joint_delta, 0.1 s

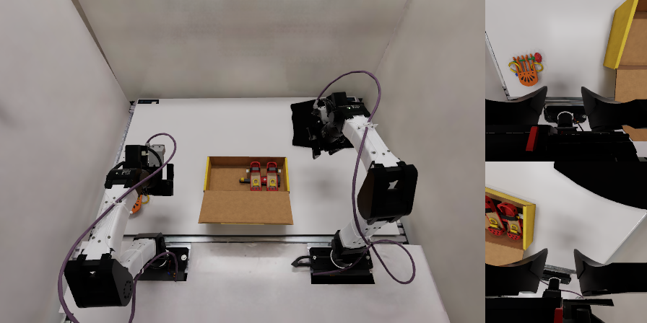R joints 6 93 82 -60 -4 -9, 333 -265 165, 33 10 -94, 27 -96 -1, 55. L joints 3 54 45 -52 0 4, 203 314 134, 49 2 -87, -1 -100 -3, 79. Camera -209 2 946, 54 2 -84, 1 -100 -2

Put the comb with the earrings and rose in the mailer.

R500500500500500500499 L605456467522519578501
